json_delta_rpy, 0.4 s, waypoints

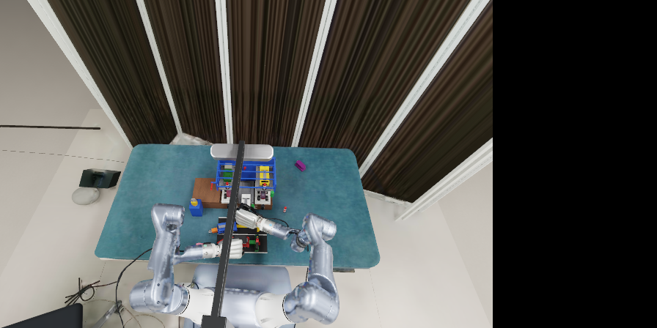R 437 -6 122, 68 3 -73, -5 100 0, 40, tips -23 94 112, -39 127 134, -34 77 77, -48 82 64, -65 80 58. L 251 42 57, 26 1 -97, 1 -100 0, 51, tips -4 92 124, 11 132 148, 13 82 72, 32 78 72, 49 80 66. Camera -93 -35 1273, 56 3 -82, 5 -100 0

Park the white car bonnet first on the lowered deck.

{"right": {"position": {"x": 48.4, "y": 1.1, "z": -2.5}, "rotation": {"roll": 0.2, "pitch": -1.3, "yaw": -1.8}, "grip": 0.24, "thumb": {"thumb_x": -0.1, "thumb_y": -0.2, "thumb_z": 0.3}, "index": {"index_x": 0.0, "index_y": -0.6, "index_z": -0.1}}, "left": {"position": {"x": -0.2, "y": 0.4, "z": -0.1}, "rotation": {"roll": 0.0, "pitch": 0.2, "yaw": -0.1}, "grip": 0.55, "thumb": {"thumb_x": -0.1, "thumb_y": 0.7, "thumb_z": -0.7}, "index": {"index_x": 0.1, "index_y": -1.0, "index_z": -0.1}}}
